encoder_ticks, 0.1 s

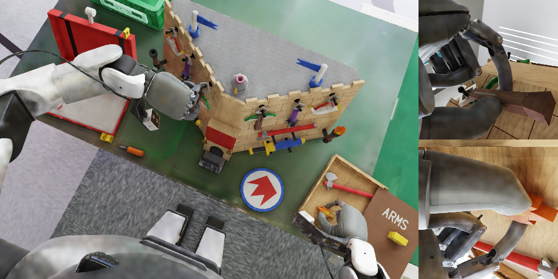R joints -8 -56 51 -97 29 -3 27, 323 -342 19, -7 20 -98, 96 -24 -12, 21, tips 97 99 121, 79 146 118, 44 105 59, 26 112 67, 5 111 69. L joints -63 32 -76 -78 -86 39 -28, 428 100 225, 69 -48 -55, 54 84 -6, 11, tips 46 -111 134, 37 -142 127, 12 -108 69, -7 -113 76, -29 -111 74. Camera 183 -33 974, 22 9 -97, 36 -93 0
1963,1405,2634,949,2375,2015,2351,21,97,99,121,79,146,118,44,105,59,26,112,67,5,111,69,1336,2415,1182,1155,1075,2488,1734,11,46,-111,134,37,-142,127,12,-108,69,-7,-113,76,-29,-111,74

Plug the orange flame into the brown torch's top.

1964,1379,2626,903,2359,2030,2371,0,97,99,121,79,146,118,44,105,59,26,112,67,5,111,69,1336,2415,1182,1155,1075,2488,1734,0,46,-110,135,37,-142,127,12,-108,69,-7,-113,76,-29,-111,74
